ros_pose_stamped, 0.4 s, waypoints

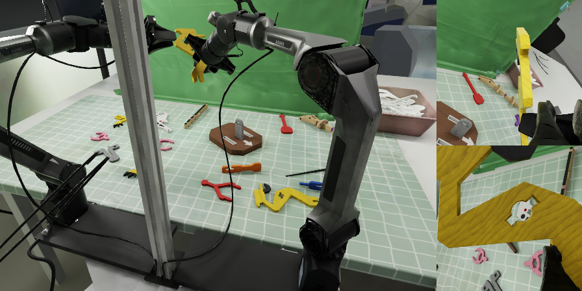R 340 65 304, 58 57 -58, 21 -79 -57, 27. L 311 144 376, 77 -62 -13, -40 -63 66, 22. Camera -390 -207 531, 81 25 -54, 29 -96 0
right_pose: {position: {x: 0.3395, y: 0.0645, z: 0.3042}, orientation: {x: -0.888, y: -0.001, z: -0.330, w: 0.321}}
right_gripper: {position: 0.0267}
left_pose: {position: {x: 0.3106, y: 0.1440, z: 0.3764}, orientation: {x: 0.753, y: 0.019, z: 0.501, w: 0.427}}
left_gripper: {position: 0.0219}

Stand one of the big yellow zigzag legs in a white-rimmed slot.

right_pose: {position: {x: 0.3375, y: 0.0626, z: 0.3279}, orientation: {x: -0.872, y: -0.008, z: -0.350, w: 0.341}}
right_gripper: {position: 0.0000}
left_pose: {position: {x: 0.3108, y: 0.1440, z: 0.3765}, orientation: {x: 0.753, y: 0.020, z: 0.500, w: 0.427}}
left_gripper: {position: 0.0222}
